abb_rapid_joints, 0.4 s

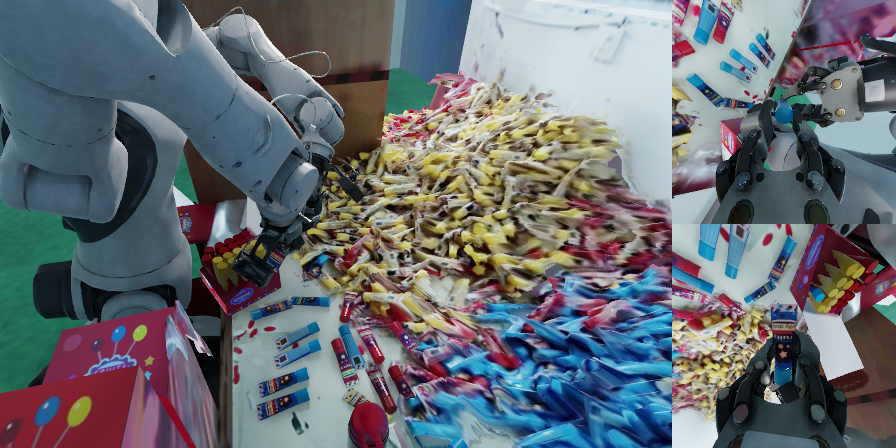R joints 73 -59 -84 -132 -138 10 -23, 276 -169 243, 0 38 -93, -67 69 28, 21. L joints -18 -81 27 -78 -65 -13 -50, 318 -143 279, -43 -66 -62, -51 -39 77, 23. Camera 213 -747 735, 24 76 -60, 95 -30 0
T_ROB_R: MoveAbsJ [73.2,-58.9,-83.5,-132.2,-138.1,10.4,-23.2], vmax, fine, tool0;
T_ROB_R: g_MoveTo 21.2;
T_ROB_L: MoveAbsJ [-17.8,-81.5,27.1,-78.3,-64.9,-12.8,-49.7], vmax, fine, tool0;
T_ROB_L: g_MoveTo 23.2;

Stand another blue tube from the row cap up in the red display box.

T_ROB_R: MoveAbsJ [73.0,-58.9,-83.6,-132.1,-138.6,10.7,-23.2], vmax, fine, tool0;
T_ROB_R: g_MoveTo 37.0;
T_ROB_L: MoveAbsJ [-17.8,-81.8,27.1,-77.9,-65.0,-12.6,-50.1], vmax, fine, tool0;
T_ROB_L: g_MoveTo 11.8;
